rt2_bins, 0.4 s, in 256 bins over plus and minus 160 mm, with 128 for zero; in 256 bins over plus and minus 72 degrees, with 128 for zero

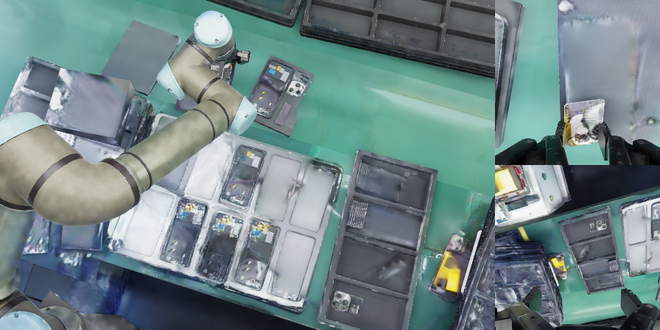R 374 -327 422, 47 0 -88, -2 100 -1, 88. L 799 349 46, 23 11 -97, -43 90 0, 39. Camera 295 -78 1383, 22 15 -96, 58 -82 0

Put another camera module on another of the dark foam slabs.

0 128 128 128 128 128 128 0 128 128 123 128 128 128 165
